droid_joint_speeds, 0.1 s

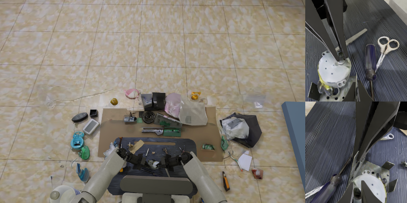R joints -4 -24 34 78 8 11 65, 395 -5 63, -14 85 -51, 98 19 4, 9. L joints 6 26 -34 -75 -5 -20 72, 389 50 58, -25 -83 -49, -95 31 -4, 3. Camera 60 -2 1487, 49 3 -87, 4 -100 -1

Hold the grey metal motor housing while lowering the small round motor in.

[-0.02, 0.05, 0.03, -0.07, 0.01, 0.04, -0.02, 1.00, 0.00, 0.00, 0.00, 0.00, 0.00, 0.00, 0.00, 1.00]
